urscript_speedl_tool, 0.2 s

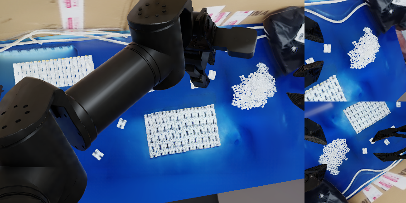R 449 710 145, -32 94 14, 39 0 92, 43. L 287 803 190, 51 85 -14, -26 0 -97, 39. Camera 851, 18 97 14, 98 -19 0

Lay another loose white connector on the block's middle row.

speedl(in_tool([0.000, 0.000, 0.000, 0.00, 0.00, 0.00]), a=5) # right
rq_move(134) # right
speedl(in_tool([0.006, -0.008, 0.035, -0.04, 0.02, 0.05]), a=5) # left
rq_move(147) # left
